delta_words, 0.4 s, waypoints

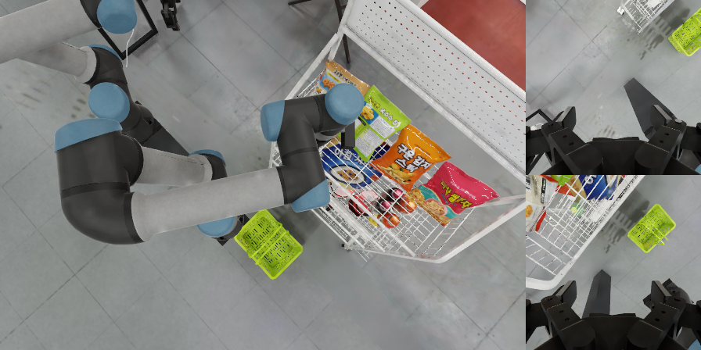R 121 843 236, -13 99 -1, -5 -1 -100, 85. L -255 816 625, 1 100 2, 3 2 -100, 85. Camera 2031, 0 99 17, 100 0 0

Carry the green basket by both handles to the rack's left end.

R right 23 down 38 near 103 tipaway 3 cw 16 tipleft 26 L right 0
